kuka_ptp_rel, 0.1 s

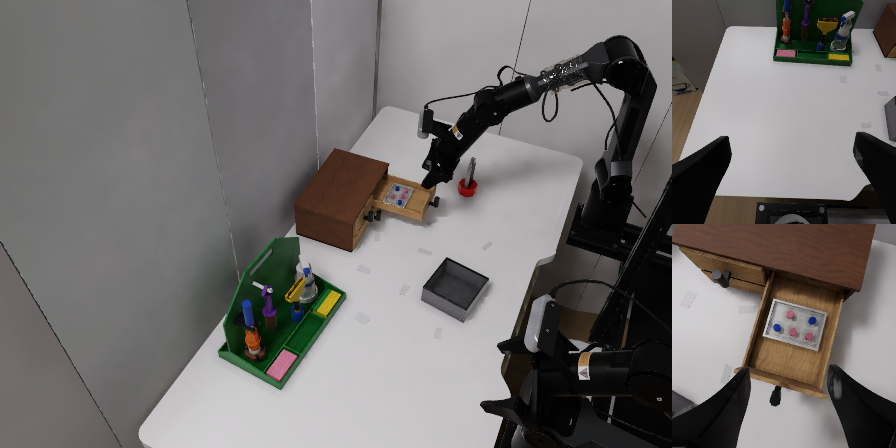R joints 18 96 -58 -2 28 0, 380 -186 146, 45 16 -88, 33 -95 0, 63. L joints -3 0 -28 4 71 -6, 90 317 248, 79 2 -61, 5 -100 3, 100. Camera 95 842 1046, 32 -63 -71, -89 -45 0

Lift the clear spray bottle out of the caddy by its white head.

R: PTP_REL {A1 0.14, A2 0.02, A3 -0.02, A4 -3.02, A5 -1.15, A6 1.55}
R: GRIP(64.4)
L: PTP_REL {A1 -0.38, A2 3.34, A3 -1.61, A4 0.49, A5 -1.01, A6 -0.90}
L: GRIP(91.5)
